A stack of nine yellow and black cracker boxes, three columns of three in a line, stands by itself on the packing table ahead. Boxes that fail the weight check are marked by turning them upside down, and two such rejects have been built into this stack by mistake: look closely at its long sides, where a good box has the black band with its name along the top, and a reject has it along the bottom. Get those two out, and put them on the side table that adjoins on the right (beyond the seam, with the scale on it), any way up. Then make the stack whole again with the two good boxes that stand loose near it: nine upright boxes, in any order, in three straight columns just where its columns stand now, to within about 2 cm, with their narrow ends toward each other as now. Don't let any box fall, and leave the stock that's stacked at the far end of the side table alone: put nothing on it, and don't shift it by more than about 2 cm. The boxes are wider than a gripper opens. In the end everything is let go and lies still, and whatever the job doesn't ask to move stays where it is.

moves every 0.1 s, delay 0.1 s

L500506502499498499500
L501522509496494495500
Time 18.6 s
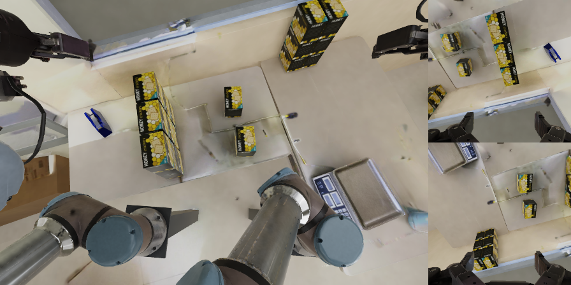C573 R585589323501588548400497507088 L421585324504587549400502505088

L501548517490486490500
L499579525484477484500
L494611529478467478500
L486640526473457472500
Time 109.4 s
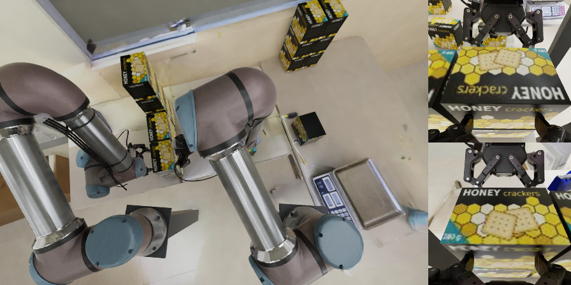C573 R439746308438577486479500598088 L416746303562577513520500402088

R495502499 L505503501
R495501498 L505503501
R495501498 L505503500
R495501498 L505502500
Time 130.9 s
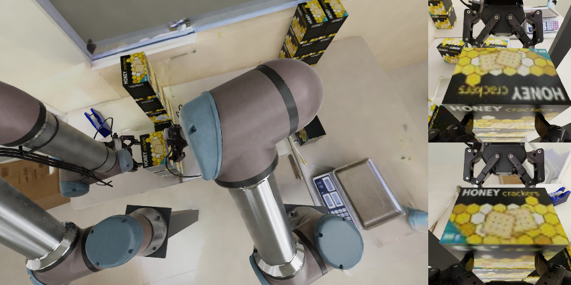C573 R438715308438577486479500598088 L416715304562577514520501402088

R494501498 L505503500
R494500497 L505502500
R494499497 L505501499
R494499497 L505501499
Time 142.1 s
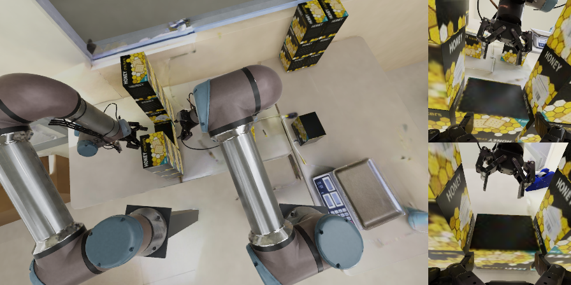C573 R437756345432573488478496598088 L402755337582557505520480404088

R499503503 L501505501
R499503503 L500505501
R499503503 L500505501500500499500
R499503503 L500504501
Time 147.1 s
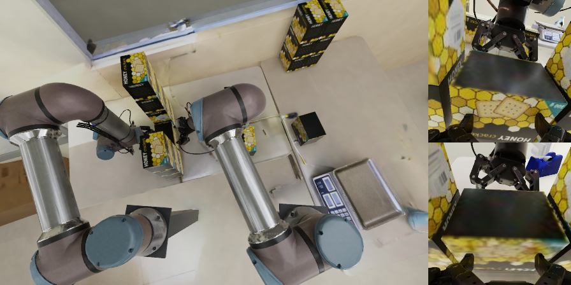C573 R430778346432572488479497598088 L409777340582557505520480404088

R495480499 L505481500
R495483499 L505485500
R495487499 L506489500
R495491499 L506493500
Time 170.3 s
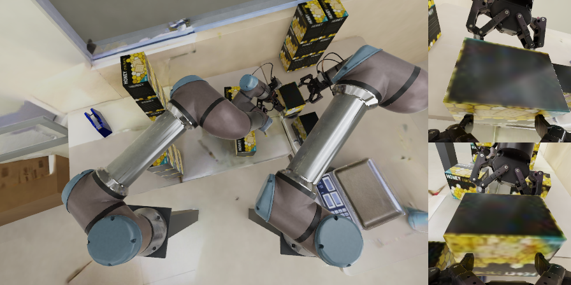C573 R603759393433573483471495595088 L582760386568573504527479406088

R516515501 L526510503
R516515501 L526510503
R516515501 L526510503
R515515501 L526510503500501500500
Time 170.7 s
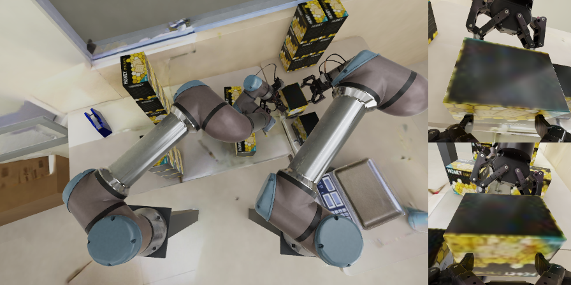C573 R608762394433573483471495595088 L586764387567574503527479406088

R514515500 L524510503
R512516500 L522511502
R510516499 L521510502
R509515499 L519510502
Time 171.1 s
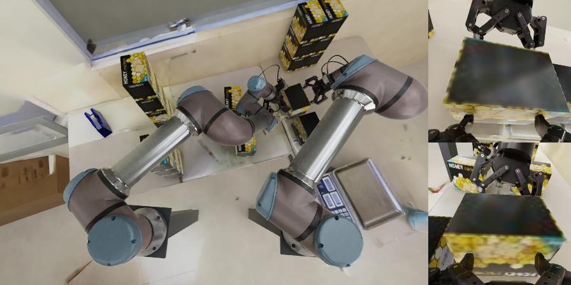C573 R613766395433573483471495595088 L591767388567574503527479406088

R508515499 L518509501
R506513499 L516508501500500500500
R505512499 L515507501
R504511499 L514506501
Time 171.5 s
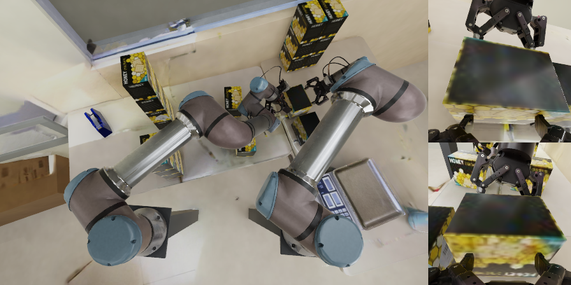C573 R616769395434573483471495595088 L594771388567574502527479406088

R503510498 L513505501
R502510498 L512504501
R501509498 L512503501
R501508498 L511502500
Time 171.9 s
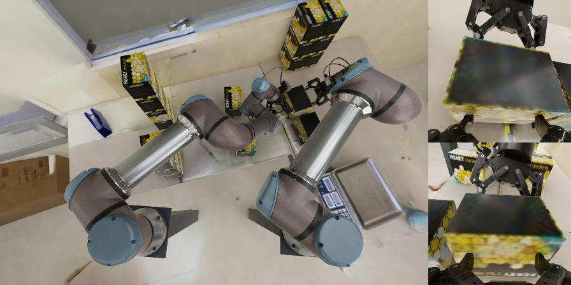C573 R618771396434573483471495595088 L596773389567574502527479406088

R500507498 L510501500
R499506498 L509500500
R498506497 L508500500
R497506497 L507500500
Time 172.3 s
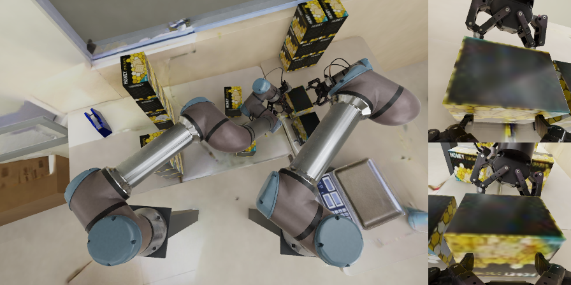C573 R619773396434573483471495595088 L597775389567574502527479406088

R496506497 L506500500
R495506497 L506499500
R495506497 L505499500
R495505497 L505498500
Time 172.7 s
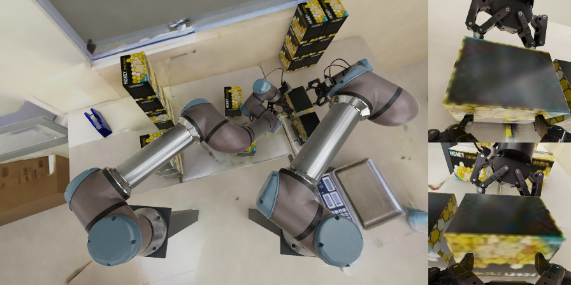C573 R619774396434573483471495595088 L598776389567574502527479406088

R495505497 L505498500
R495505497 L505498500
R495506497 L505499499
R494506497 L505500499
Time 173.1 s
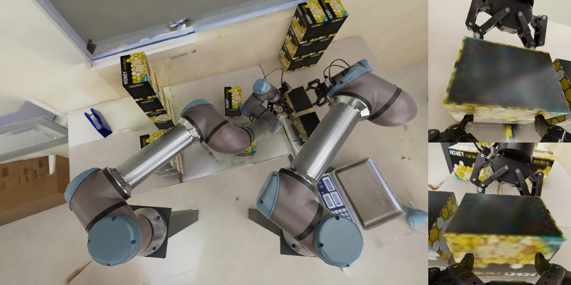C573 R620775396434573483471495595088 L598776389567574502527479406088

R494506497 L504500499
R494506497 L504501499
R493506496 L503502499
R493506496 L503502499
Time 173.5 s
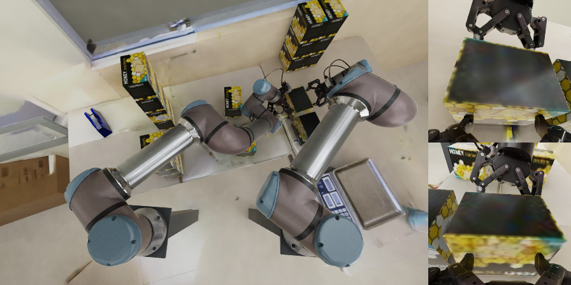C573 R620775396434573483471495596088 L598776389567574503527479406088

R492506496 L503502498
R492505496 L503502498
R492505496 L502501498
R492505496 L502500498
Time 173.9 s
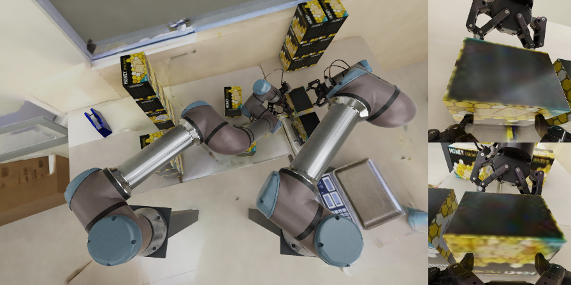C573 R620776396434573483471495596088 L598777389567574503527479406088

R492505496 L502500498
R492504496 L502500498
R492504496 L502500498
R492503496 L502500498
R492503496 L502500498
R492503496 L502500498
R492503496 L502500498
R492503496 L502500498
R492503496 L502500498
R492503496 L502500498
R492503496 L502500498
R492502496 L502499498
R492502496 L502499498
R498502498499501501500 L497499497
R504502499 L491499495
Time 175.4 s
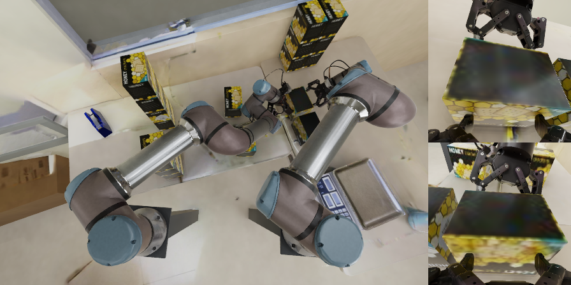C573 R620776396433573484471495596088 L598777389567574503527479406088

R510502501 L486497494
R513502503 L485496495
R516497503 L483493495500501501500
R516493501499500500500 L481491495
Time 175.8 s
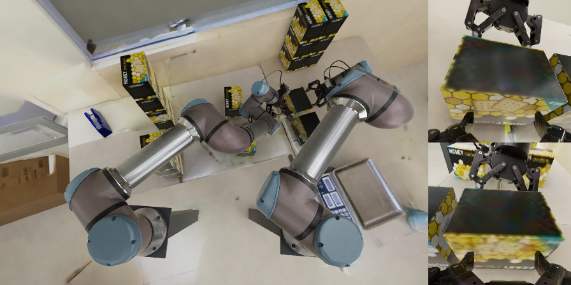C573 R621777396433572483472496596088 L596778387567574502527479406088

R513491499 L483488494500501502500
R512489497499501499500 L483486493499502503500
R510488496 L483484493499502503500
R509486495499501499500 L483483492499502503500
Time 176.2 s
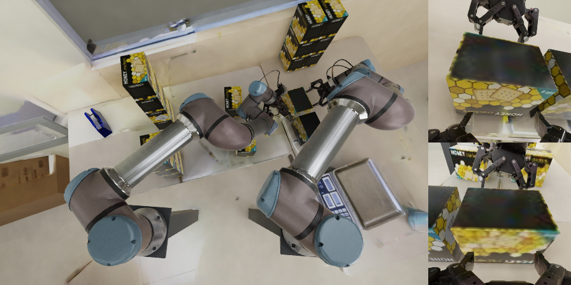C573 R624775396433572483472496596088 L592776385566575501526479406088

R509483495498501499500 L483483492499502503500
R508484495 L484483493
R506484494498501499500 L484483493
R505484494 L484483492499501502500
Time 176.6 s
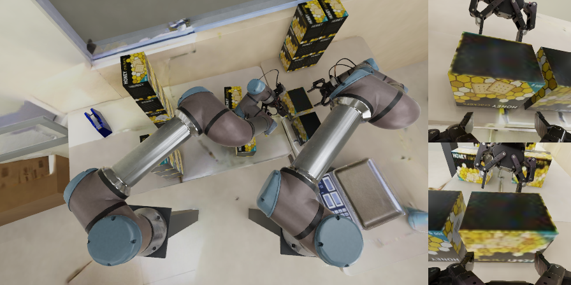C573 R626772395433572482472498596088 L588772383564577499525478406088

R504483493499502499500 L483483492
R504483493 L483483492499502502500
R504486494 L486485493
R502486493499501499500 L486485493
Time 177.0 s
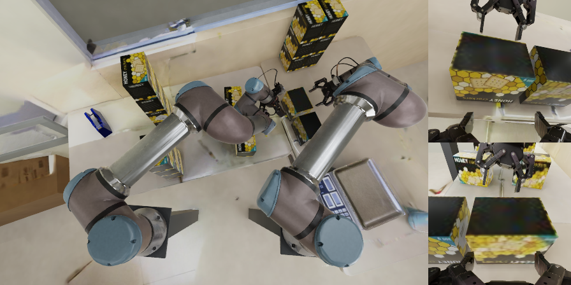C573 R626769394433572482474499596088 L584769381563578498525478406088

R501486493 L485485493499502501500
R499485492499501498500 L484485492
R498485491 L484485492
R496485490499502498500 L483485492499502500500
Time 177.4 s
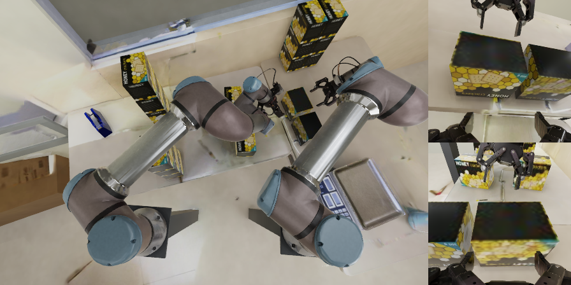C573 R626766392434573482474500597088 L580766379562579496523477405088

R495486489 L482485491
R493486488 L482485491
R492486488 L482485490
R490487487499502499500 L481486490499502500500
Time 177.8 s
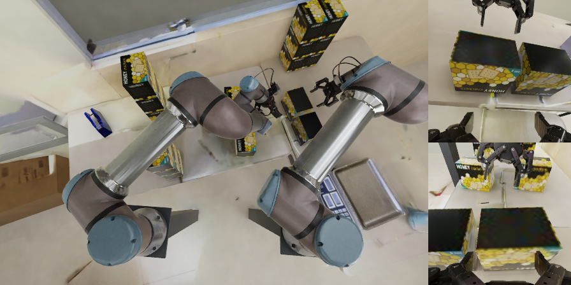C573 R624763390434573483475501597088 L576763376562579495522476405088

R489487487 L481487490
R487488486 L481487490
R486488486500502499500 L481488489
R487490487 L483489491499502500500
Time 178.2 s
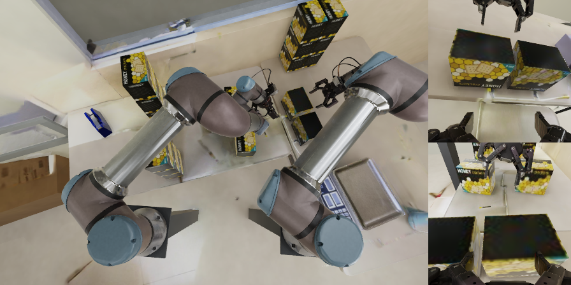C573 R622760386435574483477502597088 L572760374561579493521476405088

R486491487 L483490491
R484492487501502500500 L483491491
R483492487 L483492490
R482493486 L482492490499502500500
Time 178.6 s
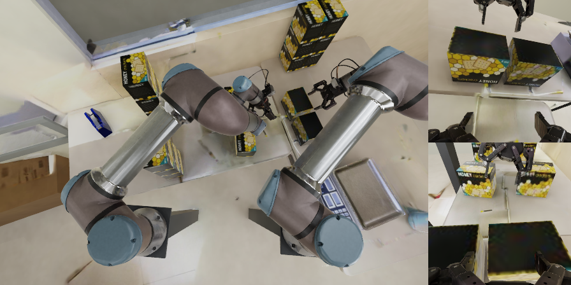C573 R618758383435574484478502598088 L567758371561579492520475405088

R482493486 L482492489
R481493486501502500500 L482492490
R483493487 L484493491
R483494487 L484494491499502500500
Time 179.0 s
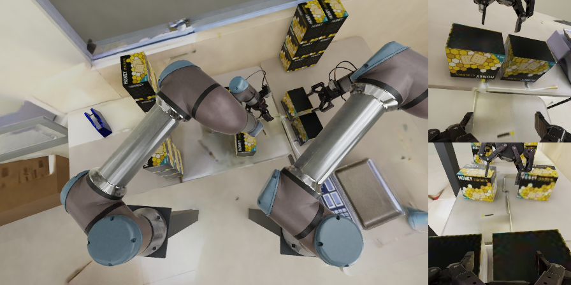C573 R614757380434574485479501598088 L563757368561579490518474405088

R483495487 L484494491
R482495487501502500500 L484495490
R481495487 L484495490500502501500
R481495487 L483495490
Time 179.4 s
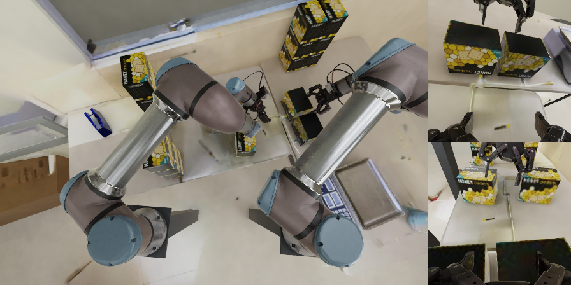C573 R609756376434574486480501598088 L559756366561579489517473405088

R480496486 L483495490500502501500
R480496486501502500500 L483495490
R480496486 L483495490499502500500
R484496489 L487496492
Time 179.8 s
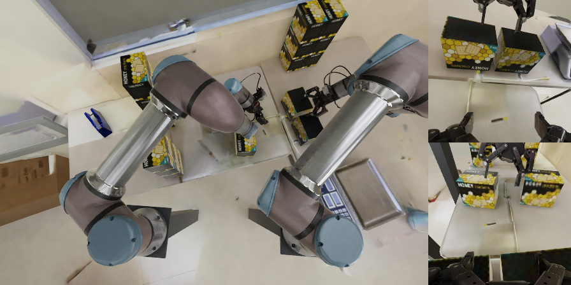C573 R605755373434574487482500598088 L555756363560579488516473405088

R484496489 L487496493
R484497489 L487496492
R483497488500501500500 L486496492500501500500
R482497487 L485496491
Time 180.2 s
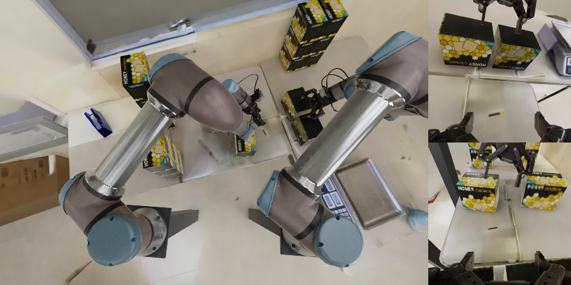C573 R601755370434574488483500598088 L552755361560579486515472405088

R481497487501502499500 L484496491500502501500
R480497487 L484496490
R480497487 L484497490
R480497486 L484497490499502500500
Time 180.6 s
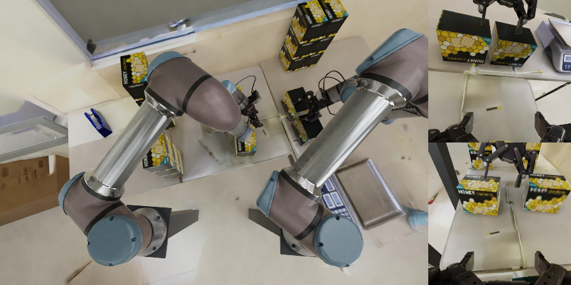C573 R596755367434574489484500599088 L549755358559579486514472405088

R484497489 L487497492
R484497489500501500500 L487497492
R484497489 L487497492
R483497488500502500500 L486497492499501500500
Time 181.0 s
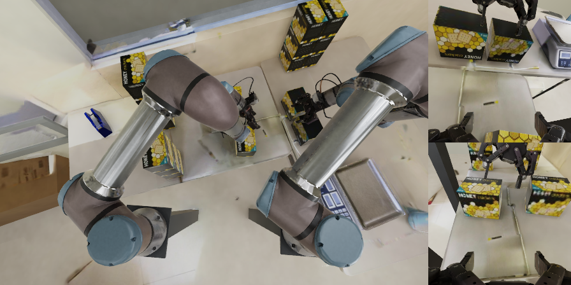C573 R592754364434575490485500599088 L545754356559579484513471405088

R481497487 L485497491
R481497487 L485497491499502500500
R480497487501502500500 L484497490
R480497487 L484497490
